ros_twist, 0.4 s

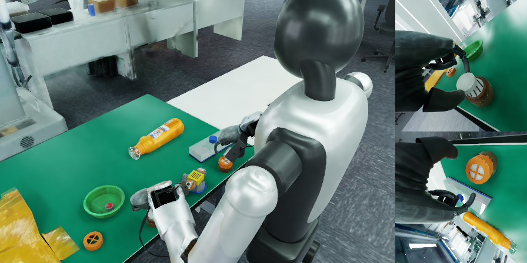R 356 -160 79, 4 -1 -100, 93 36 3, 82, tips 36 85 126, 40 165 138, 23 110 67, 1 114 69, -21 114 67. L 384 223 61, 0 11 -99, -98 -18 -2, 41, tips 77 -114 112, 70 -136 139, 47 -101 73, 25 -111 71, 5 -114 70. Camera -179 653 886, 53 -62 -58, -76 -65 0

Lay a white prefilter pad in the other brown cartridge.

right_twist: {linear: {x: 0.000, y: 0.000, z: 0.000}, angular: {x: 0.00, y: 0.00, z: 0.00}}
right_gripper: {position: 0.086}
right_thumb: {thumb_x: 0.000, thumb_y: 0.000, thumb_z: 0.000}
right_index: {index_x: 0.000, index_y: 0.000, index_z: 0.000}
right_middle: {middle_x: 0.000, middle_y: 0.000, middle_z: 0.000}
right_ring: {ring_x: 0.000, ring_y: 0.000, ring_z: 0.000}
right_little: {little_x: 0.000, little_y: 0.000, little_z: 0.000}
left_twist: {linear: {x: 0.004, y: -0.017, z: -0.024}, angular: {x: 0.03, y: -0.01, z: 0.00}}
left_gripper: {position: 0.039}
left_thumb: {thumb_x: 0.000, thumb_y: 0.000, thumb_z: 0.000}
left_index: {index_x: 0.000, index_y: 0.000, index_z: 0.000}
left_middle: {middle_x: 0.000, middle_y: 0.000, middle_z: 0.000}
left_ring: {ring_x: 0.000, ring_y: 0.000, ring_z: 0.000}
left_little: {little_x: 0.000, little_y: 0.000, little_z: 0.000}
